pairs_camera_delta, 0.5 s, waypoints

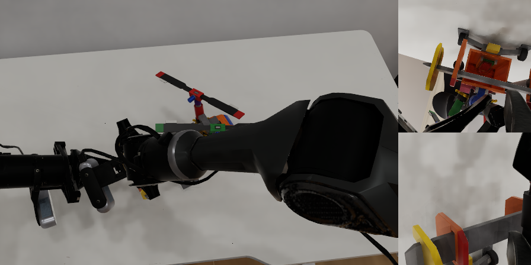R -123 51 681, -23 7 97, -39 -92 -3, 13. L -184 71 686, 83 2 56, -44 -60 67, 11. Camera 718, 0 -51 -86

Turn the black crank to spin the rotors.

R: rotation rx=+0.0 ry=+0.1 rz=+0.1 grip=-9 | L: position x=+5 y=+10 z=+0 rotation rx=-0.3 ry=-0.2 rz=-0.4 grip=-8
